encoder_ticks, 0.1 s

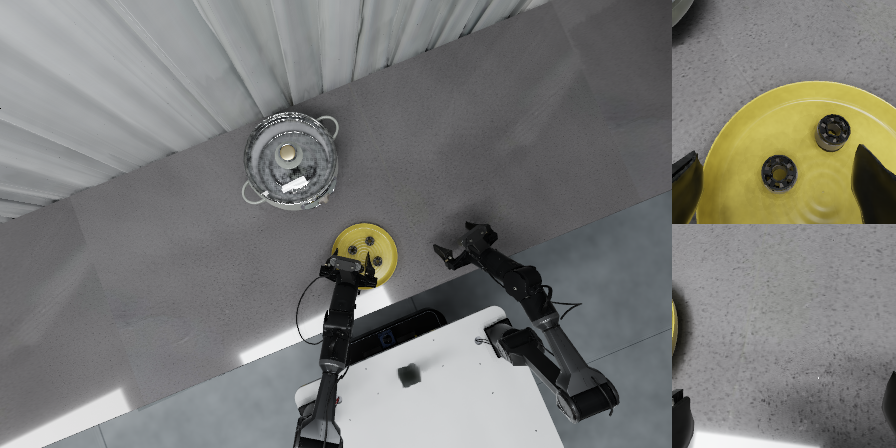R joints -3 72 -47 29 33 -22, 332 -237 93, 61 26 -75, 18 -97 -19, 99. L joints -35 98 -69 -9 18 6, 388 24 78, 59 -42 -69, -58 -82 0, 75. Camera 416 59 1185, 6 -3 -100, -39 -92 0
2010,2869,1512,2381,2422,1792,99,1647,3161,1266,1941,2253,2119,75

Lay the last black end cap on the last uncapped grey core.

2010,2869,1512,2381,2422,1792,99,1627,3059,1313,1983,2341,2079,99
